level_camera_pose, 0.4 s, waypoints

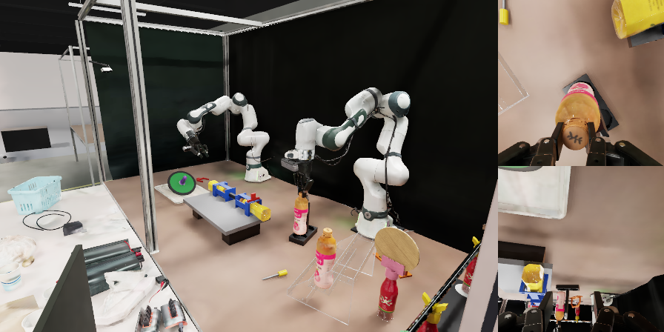R -321 495 1953, 58 60 -55, 67 3 75, 48. L 254 501 1246, 0 100 0, -38 0 92, 30. Camera 755, 0 28 96, 100 0 0
R420624738558560445567503575048 L564625561500600500462500592030

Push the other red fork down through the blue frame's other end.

R397623777558568455561501579048 L564625561500600500462500592000
